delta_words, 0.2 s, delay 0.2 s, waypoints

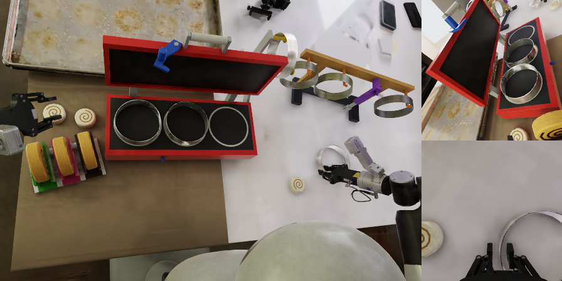R 673 837 224, -27 88 38, 81 0 58, 21. L -167 653 267, 68 47 57, 26 57 -78, 34. Camera 864, 28 91 32, 96 -29 0

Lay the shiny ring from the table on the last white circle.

R down 4 tipaway 0 open 1 L left 1 tipaway 0 close 1
